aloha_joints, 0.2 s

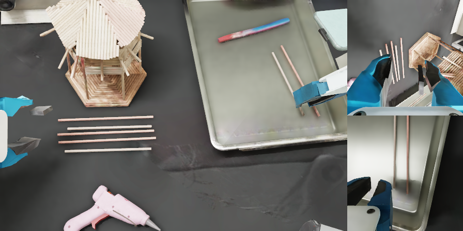R joints -31 86 -60 21 65 87, 277 -352 63, 25 18 -95, 13 -98 -15, 15. L joints 3 56 -43 -19 53 61, 269 141 118, 47 -37 -81, 84 -12 54, 28. Camera 5 32 697, 39 -18 -90, -19 -98 11
[0.048, 0.980, -0.758, -0.339, 0.928, 1.064, 0.24, -0.546, 1.507, -1.040, 0.368, 1.127, 1.515, 0.13]

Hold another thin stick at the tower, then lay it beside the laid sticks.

[0.077, 0.943, -0.761, -0.364, 0.954, 1.093, 0.24, -0.546, 1.507, -1.040, 0.368, 1.127, 1.515, 0.13]
